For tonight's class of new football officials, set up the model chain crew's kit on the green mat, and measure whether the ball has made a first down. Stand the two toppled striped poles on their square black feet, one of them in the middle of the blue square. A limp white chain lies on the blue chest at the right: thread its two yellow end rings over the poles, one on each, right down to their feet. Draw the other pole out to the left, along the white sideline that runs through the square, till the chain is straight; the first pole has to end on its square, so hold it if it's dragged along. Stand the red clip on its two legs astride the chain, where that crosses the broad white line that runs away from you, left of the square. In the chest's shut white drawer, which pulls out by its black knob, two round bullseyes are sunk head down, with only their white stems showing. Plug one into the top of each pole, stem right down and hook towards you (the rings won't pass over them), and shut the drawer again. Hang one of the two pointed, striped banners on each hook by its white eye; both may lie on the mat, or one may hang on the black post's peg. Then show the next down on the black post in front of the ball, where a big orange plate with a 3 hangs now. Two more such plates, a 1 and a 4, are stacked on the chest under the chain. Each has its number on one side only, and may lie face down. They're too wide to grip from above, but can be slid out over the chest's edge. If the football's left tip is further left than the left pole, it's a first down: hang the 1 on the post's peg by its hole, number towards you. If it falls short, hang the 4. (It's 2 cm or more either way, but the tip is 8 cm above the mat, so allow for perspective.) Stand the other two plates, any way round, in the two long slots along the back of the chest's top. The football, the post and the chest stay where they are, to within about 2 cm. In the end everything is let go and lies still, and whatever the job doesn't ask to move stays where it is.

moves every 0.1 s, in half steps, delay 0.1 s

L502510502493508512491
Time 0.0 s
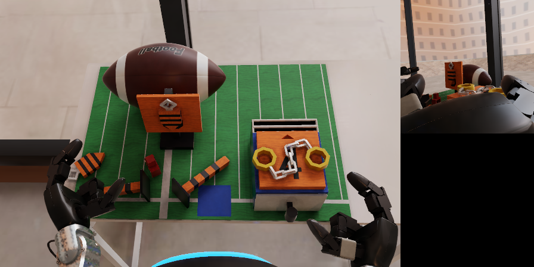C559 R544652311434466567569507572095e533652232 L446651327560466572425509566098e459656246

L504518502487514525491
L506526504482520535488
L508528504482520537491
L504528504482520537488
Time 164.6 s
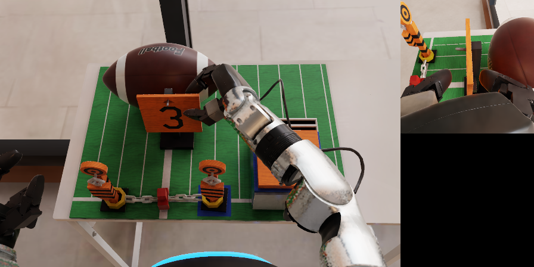C559 R485651357418557499503506600032e529620298 L427631314562467572427511567051e417607244

R500500500500500500475 L500500500500500500505
R500500500500500500493 L500500500500500500505
L500500500500500500505
L500500500500500500505
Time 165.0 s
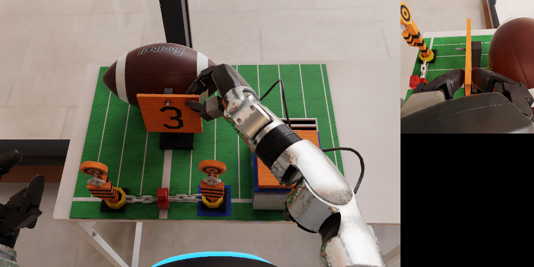C559 R485651357418557499503506600005e529620298 L427631314561467572427511567051e417607244

L500500500500500500505
L500500500500500500505
L500500500500500500505
R500498498 L500500500500500500505
R500496496 L500500500500500500505
R500494492 L500500500500500500505
R501496488 L500500500500500500505
R501498482 L500500500500500500505
R499498476 L500500500500500500505
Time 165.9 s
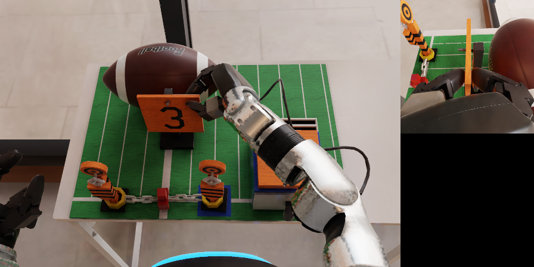C559 R485650356419559500503504600005e531620298 L427631314561467572427511567051e417607244

R499498474 L500500500500500500505
R497498474 L500500500500500500505
R499498478 L500500500500500500505
R499496482 L500500500500500500505
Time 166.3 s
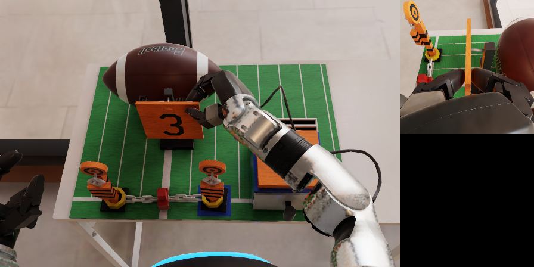C559 R485650352419558499503505600005e535622297 L427631314561467572427511567051e417607244

R501496484 L500500500500500500505
R499496482 L500500500500500500505
R501498488 L500500500500500500505
R500498490 L500500500500500500505
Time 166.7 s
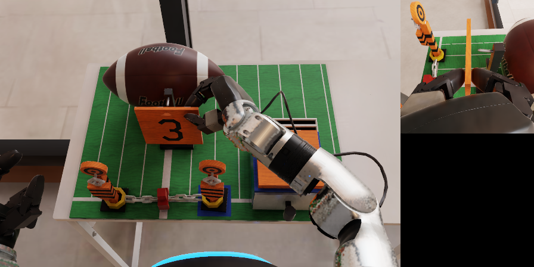C559 R485650349419558499502505600005e537623297 L427631314561467572427511567051e417607244

R502498492 L500500500500500500505
R502498492 L500500500500500500505
R500498496 L500500500500500500505
L500500500500500500505
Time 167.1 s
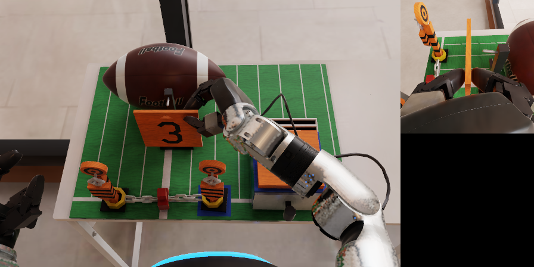C559 R485650348419558499502505600005e538624297 L427631314561467572427511567051e417607244

L500500500500500500505
L500500500500500500505
R530488497500498504498 L500500500500500500505
R556476495502494504498 L500500500500500500505
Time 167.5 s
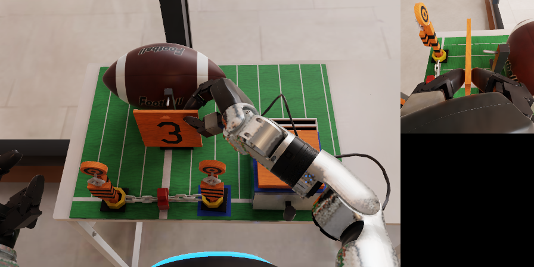C559 R486649348418558499502505600005e539623296 L427631314561467572427511567051e417607244

R566470493502490504498 L500500500500500500505
R556466497502488504498 L500500500500500500505
R558462507504490506498 L500500500500500500505
R559464513506494504498 L500500500500500500505
